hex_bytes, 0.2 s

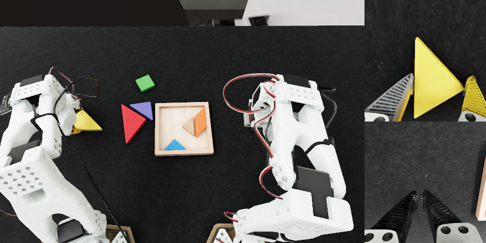R 143 399 176, 0 100 5, -100 -1 3, 0. L -214 443 205, 0 100 0, -3 0 100, 45. Camera 455, 2 90 43, 100 -2 0

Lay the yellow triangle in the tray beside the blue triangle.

800800800800800800FFF7E07F07D582D7F0805B21
